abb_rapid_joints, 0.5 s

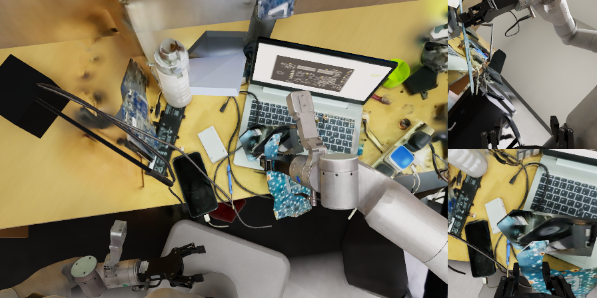R joints 85 41 -93 -113 142 35 -50, 392 -29 172, 24 38 -89, 45 -86 -25, 32. L joints 49 52 26 -109 -62 -28 -52, 125 65 121, 42 -90 16, -71 -21 68, 70. Camera 189 24 1000, 23 7 -97, 30 -96 0
T_ROB_R: MoveAbsJ [84.8,41.4,-92.6,-112.8,141.9,35.3,-50.2], vmax, fine, tool0;
T_ROB_R: g_MoveTo 32.2;
T_ROB_L: MoveAbsJ [48.5,51.6,26.2,-109.3,-62.3,-27.5,-51.7], vmax, fine, tool0;
T_ROB_L: g_MoveTo 70.0;

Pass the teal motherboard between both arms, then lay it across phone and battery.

T_ROB_R: MoveAbsJ [85.0,43.4,-92.0,-113.7,142.1,37.5,-48.9], vmax, fine, tool0;
T_ROB_R: g_MoveTo 0.0;
T_ROB_L: MoveAbsJ [47.8,50.8,26.4,-108.8,-62.0,-26.9,-51.6], vmax, fine, tool0;
